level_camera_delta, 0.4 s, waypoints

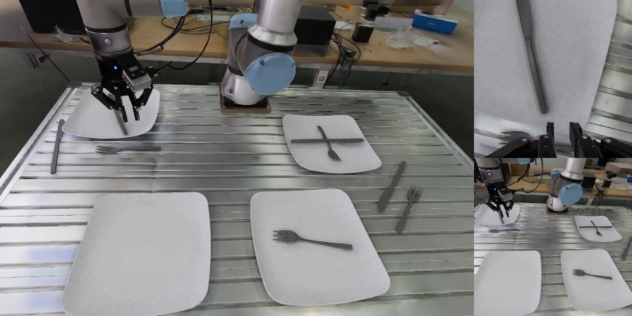R -239 410 538, 0 100 0, 95 0 30, 22. Camera 483, 5 71 70, 100 -7 0

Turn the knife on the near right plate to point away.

R449511545500477500501
